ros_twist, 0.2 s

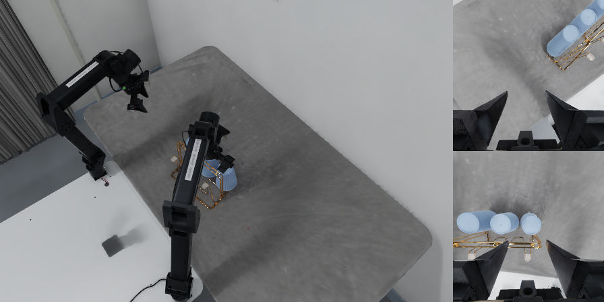R 337 -65 214, 24 0 -97, 19 -98 4, 73. L 281 315 224, 29 -22 -93, -57 -82 2, 74. Camera -14 -563 1224, 34 42 -84, 78 -63 0

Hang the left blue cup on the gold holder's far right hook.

right_twist: {linear: {x: -0.207, y: 0.050, z: 0.050}, angular: {x: 0.13, y: -0.05, z: 0.28}}
right_gripper: {position: 0.074}
left_twist: {linear: {x: 0.000, y: 0.000, z: 0.000}, angular: {x: 0.00, y: 0.00, z: 0.00}}
left_gripper: {position: 0.074}
